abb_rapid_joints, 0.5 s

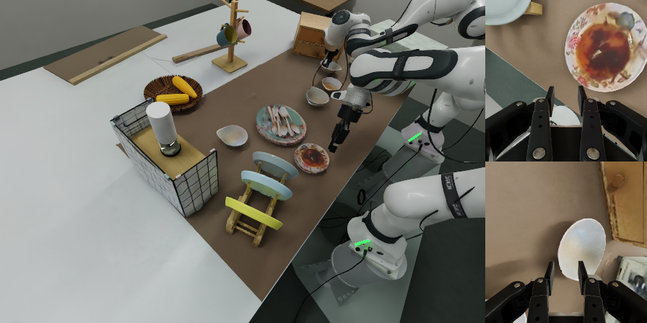R joints 20 26 -3 -98 -33 111 29, 630 -300 83, 6 -55 -83, 7 -83 55, 34. L joints -44 -20 11 -146 24 97 -61, 300 321 120, -19 52 -83, 27 -79 -56, 33. Camera 263 988 723, 31 -50 -81, -74 -66 11
T_ROB_R: MoveAbsJ [19.7,25.8,-2.9,-98.5,-33.4,111.4,28.7], vmax, fine, tool0;
T_ROB_R: g_MoveTo 34.1;
T_ROB_L: MoveAbsJ [-44.4,-20.0,11.4,-145.8,24.0,97.1,-61.0], vmax, fine, tool0;
T_ROB_L: g_MoveTo 33.4;

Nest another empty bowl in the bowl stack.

T_ROB_R: MoveAbsJ [20.3,29.2,-2.9,-94.7,-32.1,109.0,30.6], vmax, fine, tool0;
T_ROB_R: g_MoveTo 33.6;
T_ROB_L: g_MoveTo 33.1;
